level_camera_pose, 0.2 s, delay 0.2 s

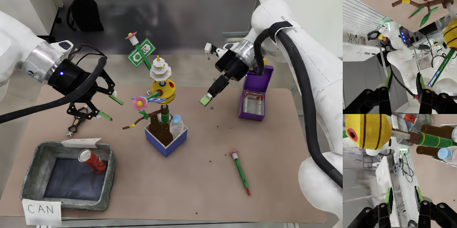R 108 652 437, -67 47 -58, 15 85 51, 43. L -146 540 336, 77 56 -31, 54 -30 79, 46. Camera 952, 0 86 51, 100 0 0
R527663359433547442515585551043 L464635334577556469554470579046

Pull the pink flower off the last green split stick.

R534673352442561447535578551043 L468638324571568483554463576045
